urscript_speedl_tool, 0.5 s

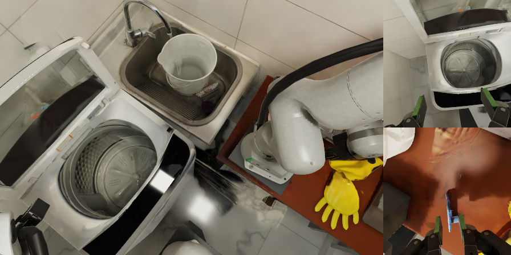R 512 987 162, -38 92 -7, 92 37 -10, 30. L -353 532 -52, -41 87 28, 61 3 79, 88. Camera 1052, 0 96 28, 100 0 0

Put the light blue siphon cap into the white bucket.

speedl(in_tool([-0.002, -0.002, 0.001, 0.01, 0.01, 0.01]), a=5) # right
rq_move(167) # right
speedl(in_tool([0.000, 0.000, 0.000, 0.00, 0.00, 0.00]), a=5) # left
rq_move(0) # left
